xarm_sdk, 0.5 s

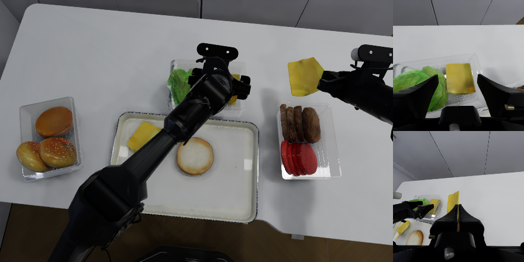R 510 -245 185, 67 34 -66, 19 -94 -29, 1. L 530 -21 83, 58 -13 -80, -11 -99 8, 88. Camera 156 11 759, 33 3 -95, 11 -99 1
right.set_servo_cartesian([509.6, -245.4, 185.1, -156.4, -44.0, -5.6])
right.set_gripper_position(11)
left.set_servo_cartesian([530.2, -21.4, 82.8, 174.6, -36.4, -3.4])
left.set_gripper_position(748)

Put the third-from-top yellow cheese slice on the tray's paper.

right.set_servo_cartesian([509.7, -245.6, 184.9, -156.5, -44.0, -5.6])
right.set_gripper_position(1)
left.set_servo_cartesian([537.0, -20.6, 86.0, 173.9, -37.0, -3.4])
left.set_gripper_position(754)
